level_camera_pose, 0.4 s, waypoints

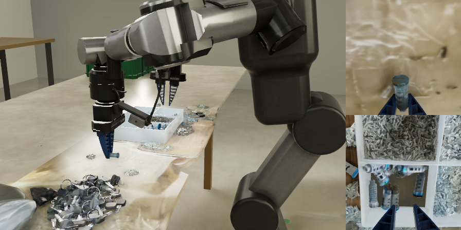R -22 324 1316, -5 100 -4, -99 -4 16, 19. L -175 384 983, 1 100 1, -25 1 -97, 11. Camera 401, 0 27 96, 100 0 0
R495581579495600496401496516019 L456596496501600501475501403011

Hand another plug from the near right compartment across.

R496582580500600500403500525017 L455597495500600500475500403000
